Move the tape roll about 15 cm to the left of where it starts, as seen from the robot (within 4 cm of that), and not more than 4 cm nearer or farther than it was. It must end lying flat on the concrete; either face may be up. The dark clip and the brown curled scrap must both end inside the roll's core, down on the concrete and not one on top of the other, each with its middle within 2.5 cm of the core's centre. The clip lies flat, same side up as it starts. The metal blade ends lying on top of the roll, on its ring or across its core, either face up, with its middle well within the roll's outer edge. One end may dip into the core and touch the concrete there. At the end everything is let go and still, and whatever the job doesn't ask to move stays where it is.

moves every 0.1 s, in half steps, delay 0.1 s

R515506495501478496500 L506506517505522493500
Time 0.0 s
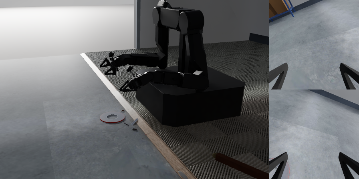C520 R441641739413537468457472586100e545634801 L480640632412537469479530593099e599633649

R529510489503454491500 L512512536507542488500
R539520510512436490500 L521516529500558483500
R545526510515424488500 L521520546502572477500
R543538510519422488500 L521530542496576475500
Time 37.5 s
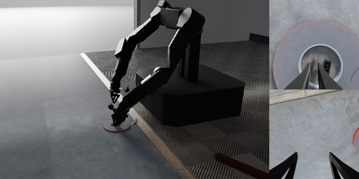C520 R460699731487599497518499402061e477602786 L466717675467590529564499577015e541625652

L524466509497532501505
L552482502493550495505
L562492487483564494510
L558488493482572498508
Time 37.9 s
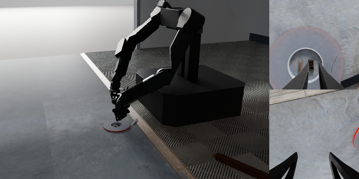C520 R460699731487599497518499402061e477602786 L475712681481591537586497551021e542625650

L556490505484576498511
L541482504482576502508
L537484499481574506511
L544488501483576506508
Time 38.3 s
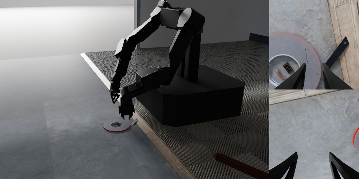C520 R460699731487599497518499402061e477602786 L487711686502594533600499499034e539622646

L551498502483572505513
L542500501485564505509
L527510497490540505508
L515520493494520504500
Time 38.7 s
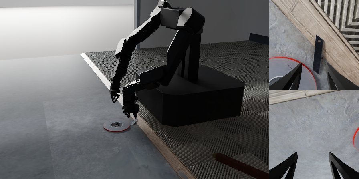C520 R460699731487599497518499402061e477602786 L496712690512597522590499457047e535619645

L510520484495508502500
L506518483
L504512482
L505510481
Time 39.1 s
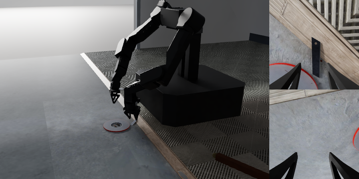C520 R460699731487599497518499402061e477602786 L497714689511597521589500454049e534618646

L503504486
L503504486
L502504488
L502504488
L502504488
L501502492
L499500496
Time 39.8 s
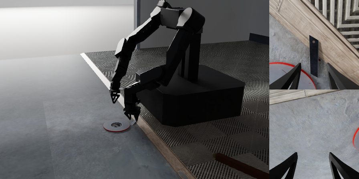C520 R460699731487599497518499402061e477602786 L497715688511597520589499454049e534618646

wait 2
L501502503
L504504506500498500500
L507508505
L508512503
L506514502
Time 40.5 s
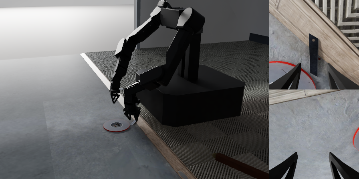C520 R460699731487599497518499402061e477602786 L496716687510598519589500455049e534618646

L507516505
L509514512
L506510517
L505508517
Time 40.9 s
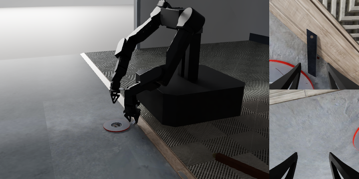C520 R460699731487599497518499402061e477602786 L497718686510598519590499455049e534619646

L507508515
L508506514
L506504513
L505504515503500499495
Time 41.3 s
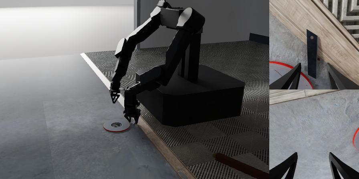C520 R460699731487599497518499402061e477602786 L497719685510598519590499456049e533619647

L507504515503500499495
L507504515503500499491
L503502514503502499492
L505504510501500498491
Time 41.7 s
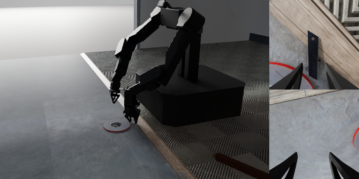C520 R460699731487599497518499402061e477602786 L497719687511597520589499455037e533619648

L505506504500500500492
L503504503500500500491
L506504500501500498491
L506504502501500498491
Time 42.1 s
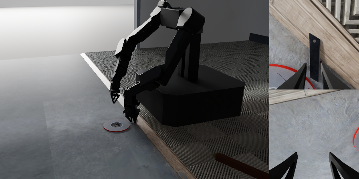C520 R460699731487599497518499402061e477602786 L496719687511597520589499455024e533619648

L504502499500500500491
L503502503500500500491
L505500504500500500492
L505500504500500500495
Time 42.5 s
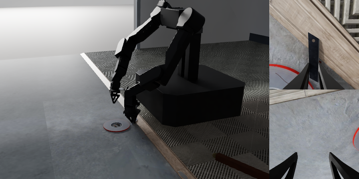C520 R460699731487599497518499402061e477602786 L497719687511597519589499455017e533619648

L503502503502500501495
L500484500502496501505
L495466496500490500500
L472458496506466502500
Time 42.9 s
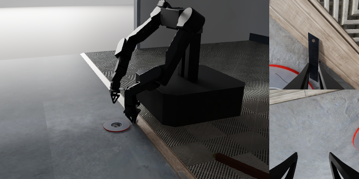C520 R460699731487599497518499402061e477602786 L498717689512598518590498456017e535620648

L448460474503442503500
L442470462504426501500
L442480466506420502500
L448492473504424499500
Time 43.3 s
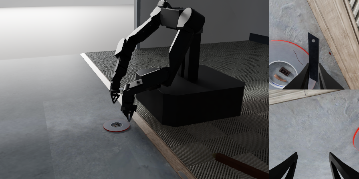C520 R460699731487599497518499402061e477602786 L487711682499598519600500501017e541623647

L455500483507430498500
L465512502508456501500
L480524501506478500500
L495524492499492496500
